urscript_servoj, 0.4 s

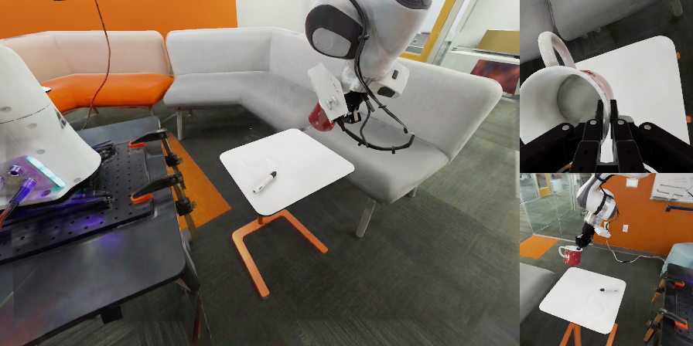R joints -13 44 -1 -98 53 141 -49, 691 -76 209, 27 46 -85, -8 -86 -50, 9. Camera 237 -488 503, 32 67 -67, 90 -44 -1
servoj([-0.2216, 0.7677, -0.0099, -1.7169, 0.9248, 2.4632, -0.8490])
rq_move(230)

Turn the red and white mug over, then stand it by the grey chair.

servoj([-0.0538, 0.9076, -0.1030, -1.6963, 0.8473, 2.7366, -0.7811])
rq_move(254)
